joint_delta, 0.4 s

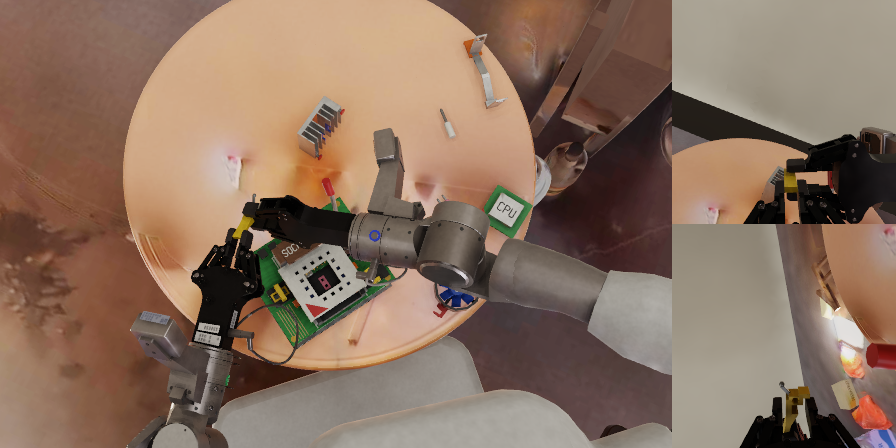R joints 12 33 -54 -92 128 9 -7, 391 48 238, 48 81 -34, -39 -15 -91, 21. L joints -4 41 71 -89 -44 -45 16, 369 76 248, 86 -51 1, -48 -81 34, 11. Camera 113 32 1304, 22 -7 -97, -30 -95 0

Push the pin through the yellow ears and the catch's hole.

R479542511459510500504499 L496514502479507530507489
